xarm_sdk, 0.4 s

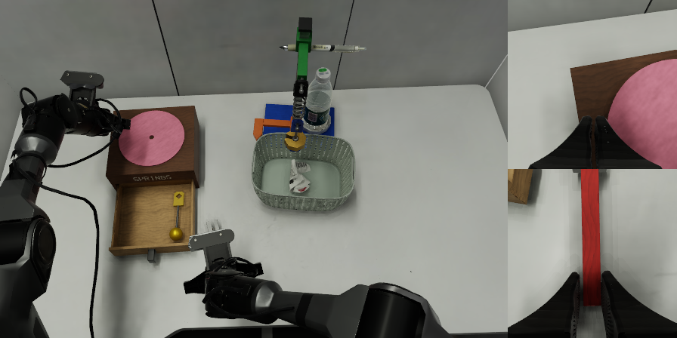R 248 87 28, 40 10 -91, 23 -97 0, 12. L 548 326 130, 52 -9 -85, -16 -99 1, 0. Camera 11 6 880, 48 2 -88, -2 -100 -3
right.set_servo_cartesian([247.9, 87.4, 27.9, -179.7, -24.2, 13.1])
right.set_gripper_position(100)
left.set_servo_cartesian([547.8, 326.0, 129.6, 179.6, -32.0, -8.7])
left.set_gripper_position(0)

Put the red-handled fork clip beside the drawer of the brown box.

right.set_servo_cartesian([247.7, 85.8, 19.3, -180.0, -24.2, 13.0])
right.set_gripper_position(4)
left.set_servo_cartesian([547.8, 325.9, 129.5, 179.6, -32.0, -8.8])
